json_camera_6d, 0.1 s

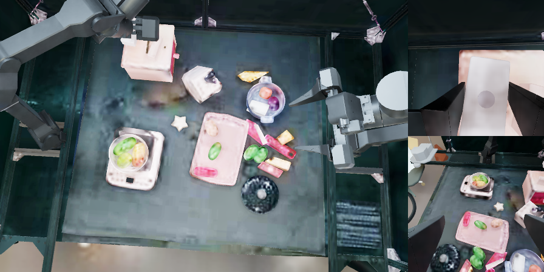R 190 -21 577, -83 16 54, -6 -98 21, 86. L -210 -309 822, 4 -30 95, 100 8 -1, 39. Camera 925, 0 -19 -98
{"right": {"position": [0.190, -0.021, 0.577], "rotation": [-0.562, -0.138, -0.816, -0.059, -0.977, 0.206], "gripper": 0.086}, "left": {"position": [-0.210, -0.309, 0.822], "rotation": [0.073, -0.950, -0.303, 0.997, 0.081, -0.014], "gripper": 0.039}}

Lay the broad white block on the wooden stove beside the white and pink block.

{"right": {"position": [0.190, -0.021, 0.576], "rotation": [-0.561, -0.138, -0.816, -0.059, -0.977, 0.206], "gripper": 0.086}, "left": {"position": [-0.210, -0.309, 0.823], "rotation": [0.070, -0.949, -0.307, 0.997, 0.079, -0.018], "gripper": 0.032}}
